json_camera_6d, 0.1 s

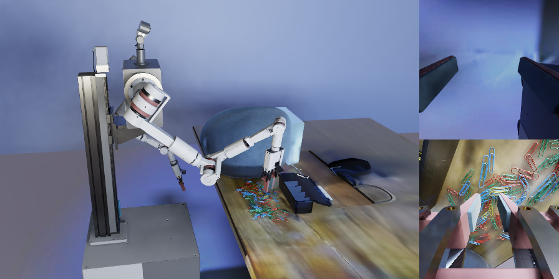R 260 211 1827, -9 89 44, -75 24 -62, 25. L -169 313 2668, 30 88 38, 18 34 -92, 78. Base. Camera 873, 0 -94 -34
{"right": {"position": [0.260, 0.211, 1.827], "rotation": [0.661, 0.385, -0.644, -0.746, 0.236, -0.623], "gripper": 0.025}, "left": {"position": [-0.169, 0.313, 2.668], "rotation": [0.937, -0.345, 0.060, 0.183, 0.337, -0.923], "gripper": 0.078}, "base": [0.000, 0.000, 0.000]}

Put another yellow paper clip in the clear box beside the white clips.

{"right": {"position": [0.259, 0.212, 1.826], "rotation": [0.670, 0.387, -0.634, -0.737, 0.242, -0.631], "gripper": 0.024}, "left": {"position": [-0.169, 0.313, 2.668], "rotation": [0.937, -0.345, 0.060, 0.183, 0.337, -0.924], "gripper": 0.078}, "base": [0.000, 0.000, -0.001]}
